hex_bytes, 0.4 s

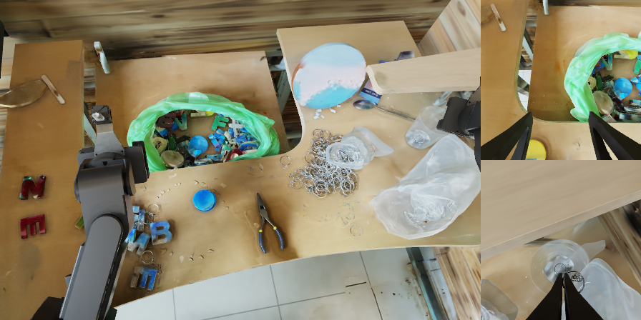R 511 576 400, 17 81 57, 96 -1 -27, 2. L -172 600 291, -14 73 67, 98 0 20, 60. Camera 750, 9 90 43, 100 -10 0

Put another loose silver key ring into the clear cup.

8008008008038057F9FF0800800800800800800665
